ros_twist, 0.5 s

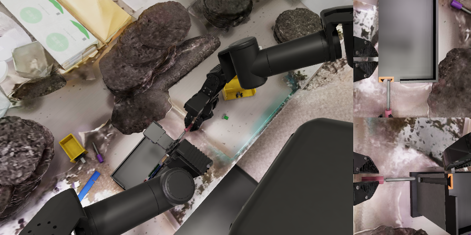R 330 -156 45, -5 48 -87, 100 9 -1, 14. L 289 -23 89, 25 2 -97, 9 -100 0, 8. Camera 178 68 946, 22 -23 -95, -72 -69 0

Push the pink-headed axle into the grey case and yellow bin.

right_twist: {linear: {x: -0.002, y: 0.019, z: -0.011}, angular: {x: 0.00, y: 0.00, z: 0.00}}
right_gripper: {position: 0.000}
left_twist: {linear: {x: 0.000, y: 0.000, z: 0.000}, angular: {x: 0.00, y: 0.00, z: 0.00}}
left_gripper: {position: 0.000}
